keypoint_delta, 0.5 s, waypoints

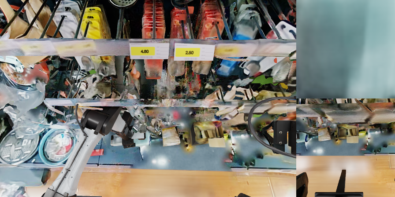R 318 406 130, 1 88 48, 100 0 -1, 98. L -112 1044 290, 25 97 1, 12 -2 -99, 74. Camera 1131, -2 88 48, 100 2 0

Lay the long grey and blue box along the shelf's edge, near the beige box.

L574440459503501553516493473
